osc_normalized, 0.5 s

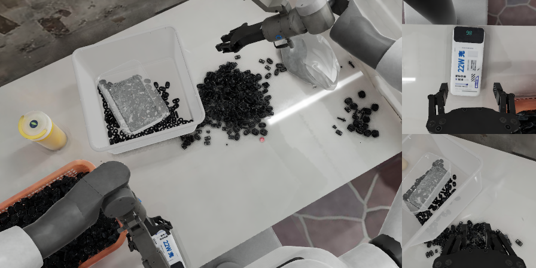R 564 -264 189, 47 55 -69, 54 -80 -26, 28. L 223 125 101, -37 0 -93, 0 100 0, 72. Camera 163 24 1016, 25 -14 -96, -49 -87 0

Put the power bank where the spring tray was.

[0.000, 0.000, 0.000, 0.000, 0.000, 0.000, 0.24, -0.048, -0.040, -0.083, 0.003, -0.005, -0.084, -1.00]
